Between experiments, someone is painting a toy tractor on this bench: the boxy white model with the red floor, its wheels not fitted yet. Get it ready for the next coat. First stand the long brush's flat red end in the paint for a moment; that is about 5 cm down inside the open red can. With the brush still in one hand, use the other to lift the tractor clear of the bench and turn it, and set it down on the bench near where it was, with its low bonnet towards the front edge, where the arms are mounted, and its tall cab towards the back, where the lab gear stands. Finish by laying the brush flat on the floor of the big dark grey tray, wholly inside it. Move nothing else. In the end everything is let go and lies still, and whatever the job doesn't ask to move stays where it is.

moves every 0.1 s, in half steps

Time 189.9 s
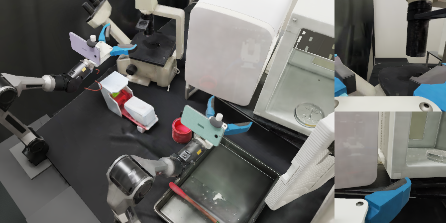C555 R560730418570498572572495430149 L460722507565486575575498434149

R494504487485502496492 L499494480489506492494
R490506473470502493492 L497488460475510484494
R485508460460502490487 L497480442466514475491
R482506454458502489491 L499476431463516474494
R484508450458502489487 L499478429461516474491
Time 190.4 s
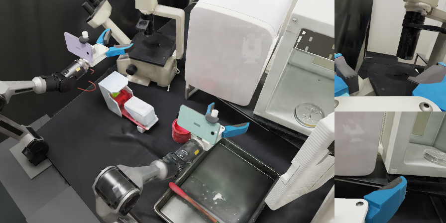C555 R557732412570510571571477433130 L458720498568492573570477432137

R483510446456502489491 L499482429461516474493
R483510444456500489487 L499484431462514476491
R484508440456500491491 L501484431462514476494
R484502440458498491487 L501484435460514476491
R484498440458496489491 L502480439457512475493
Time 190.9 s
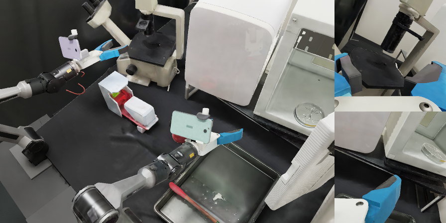C555 R553735401570528566570454445109 L458718486573500568558447438123

R484496438458496489487 L502476441457510475491
R484496438455494487491 L504470440460510476493
R481498436456492489487 L503470445459510474492
R483498432456492489490 L503472447457508475494
R480498430456490489486 L504476449455506475500
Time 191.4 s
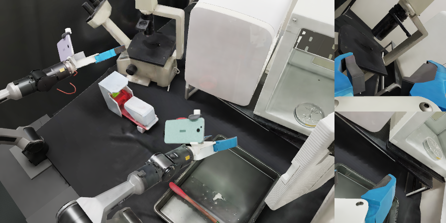C555 R549736388569543559569435467087 L458715475577508563546424454111

R478500431456488493491 L504476449454506477500
R476500431456488493487 L504478449454504477500
R475500431456486493490 L502480449452504480500
R476500429459486495486 L500484451452502481500
R477502425457486495491 L499486456455500483500
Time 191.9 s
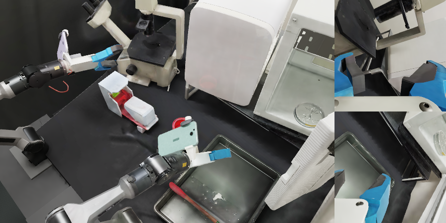C555 R544738374565557550568427494065 L459714465580518557534408482110

R476504427457484497489 L499488458455498485500
R474504427457484497492 L497490458453498485500
R476506427457482497500 L495492460453496487500
R476506427457482499500 L495494458453496487500
R476508429458482501500 L495496458451492486500
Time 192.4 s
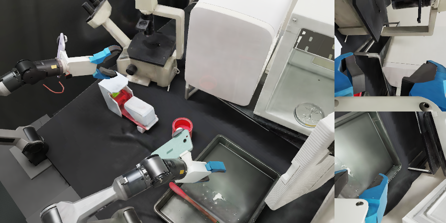C555 R539741360559571539568430523055 L458715458580531552528405514110

R476510429458482503500 L495500460451492488500
R478516429458480505500 L494504464452490490500
R482520428459480507500 L493508469454488493500
R485528432459480511500 L495516470454488493500
R485534436460480515500 L495524472453486496500
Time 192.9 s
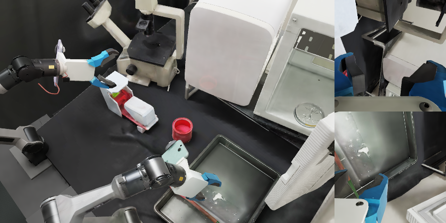C555 R535744347551582526566443549055 L457717451578542546520413545110

R491544445464480518500 L496530476455486497500
R494548452469482519500 L498528478459486499500
R498542464477486518500 L499522482467488499500
R500534474482490515500 L500516486475490498500
R501528480486492514500 L500510490480492499500
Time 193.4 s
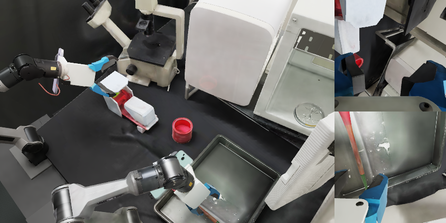C555 R534753340538591517566460564055 L456723448574553541515427567110

R501524484490494512500 L501506492484492499500
R502520486491494510500 L501506492488494500500
R500518488493496509500 L501504494489494498500
R500516490493496509500 L501502496490496500500
R501516492493496509500 L501504496490496500500
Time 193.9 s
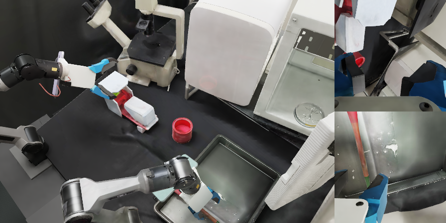C555 R534758339531594513566469568055 L456725446573556539513433573110

R501514492493496509500 L499504494490496500500
R499508492495498505500 L501500496492496499500
R499502492 L502496498
R499500492 L504494497
R499500492 L504494497
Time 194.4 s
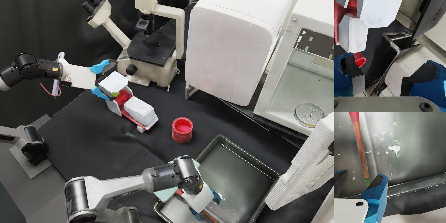C555 R534760338529595512566471569055 L455726446571558539512435575110

R497500492 L504492497
R497500494 L502494498
R497500494
R499500496
hold
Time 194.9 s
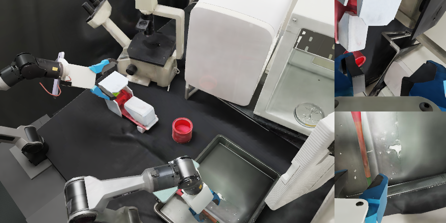C555 R534760338528595511566472570055 L456726446572558538512436576110

hold
hold
R504528499496496515500
R506558499492492528500
R506568501493492530500
R502570502495494531500
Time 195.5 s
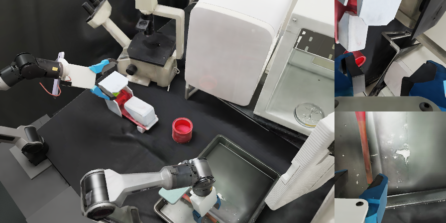C555 R534767337516598507567484573055 L456726446572558538512436576110

R503552506498496523500
R503540508499498518500
R503530508500500512500
R505524507502500510500
R505514507503500506460
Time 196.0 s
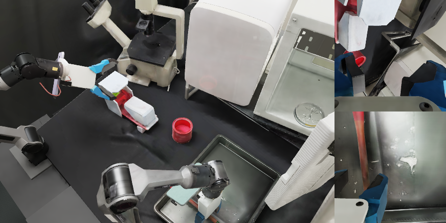C555 R535776337502600505567495574048 L456726446572558538512436576110

R505506505502500502460
R503502506504502499460
R503500506504502497480
R503500506504502497489
R503500506502502498489
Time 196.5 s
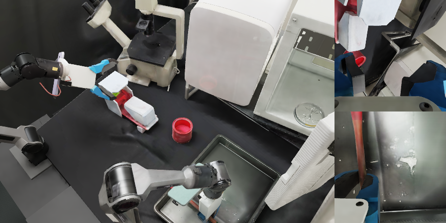C555 R535777337501600505567496574012 L456726446572558538512436576110

R501500504502500500489
R501490504503502495490
R501478504506502489490
R502458502507502481490
R502446502508504476490
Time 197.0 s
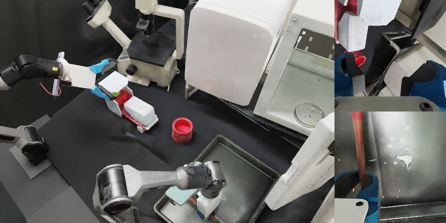C555 R535774338506599508567490573012 L456726446572558538512436576110

R511430502510504472490
R513422504511504470490
R509446503507504479490
R502472502502502489490
R498490498
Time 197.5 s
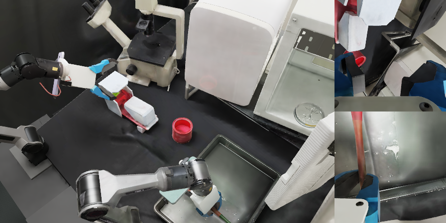C555 R538762339523596513566475571012 L456726446572558538512436576110

R498496498
R498496498
R498496498
R498496498
R498496498
hold
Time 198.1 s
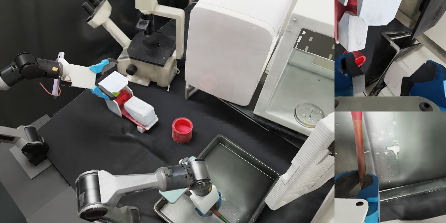C555 R537762338523596513567475570012 L456726446572558538512436576110

hold
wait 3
R505490530509490490490
R510482559517480481490
R511486553515482483490
R513484565517478481490
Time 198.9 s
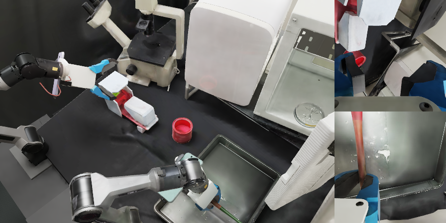C555 R538759344529594521559466573012 L456726446572558538512436576110

R514480575519476479490
R512484561515482481490
R513480565517480479490
R514474573518478475490
R512480561515482479490
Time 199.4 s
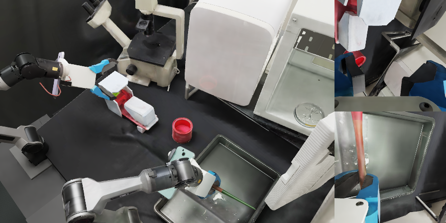C555 R540755357537586535542451576012 L456726446572558538512436576110

R515474564516482477490
R516468570518480473490
R513472557515482477490
R516464562516482473490
R516458570517480469490
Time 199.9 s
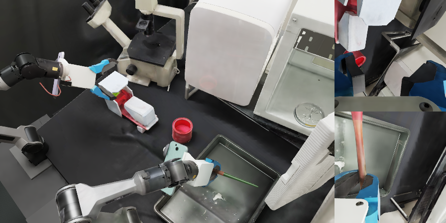C555 R541750369544576548523439575012 L456726446572558538512436576110

R517450580518478463490
R518442582520478460490
R517438578518480459490
R515436577517480457490
R512434575515482455490
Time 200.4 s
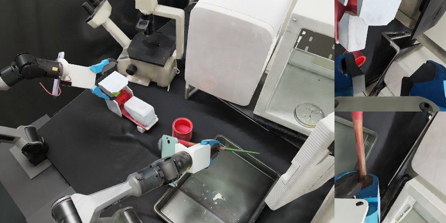C555 R542740386551557564493428569012 L456726446572558538512436576110

R512432571513482453490
R509430567511486454490
R508430562510488452490
R504436560509490454490
R503442556504490453490
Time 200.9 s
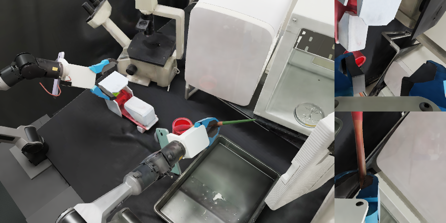C555 R541726401556535575463430561012 L456726446572558538512436576110

R499448555500490451490
R495450554498492450490
R488456553496494450490
R486460549496498450490
R483470543492500451490
